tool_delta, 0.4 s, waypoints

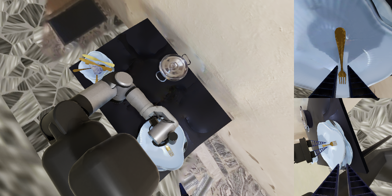R 165 968 -195, -13 65 74, 12 76 -64, 18. L 95 1032 21, 7 99 -11, 86 0 51, 23. Camera 1098, 0 97 25, 100 0 0

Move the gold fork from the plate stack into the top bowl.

R500500500500500500501 L500498513500500500501
